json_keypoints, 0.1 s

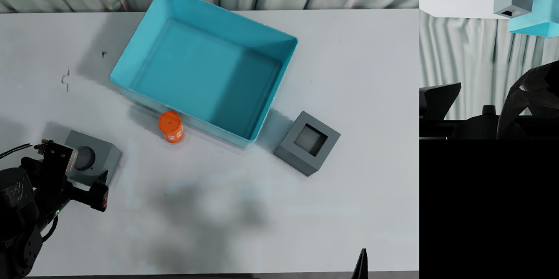R 243 -257 261, 100 -3 -9, 3 100 -5, 97. L 393 260 65, 67 -21 -71, 31 95 1, 96. Camera 268 2 763, 26 1 -96, 2 -100 0
{"right": {"points": [123.4, -252.9, 271.8, 241.1, -315.1, 263.6, 244.6, -198.7, 258.3]}, "left": {"points": [312.7, 285.1, 150.6, 411.1, 315.1, 65.7, 375.6, 204.3, 65.1]}}

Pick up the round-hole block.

{"left": {"points": [313.3, 285.5, 144.3, 411.9, 315.1, 59.6, 376.2, 204.4, 59.2]}}
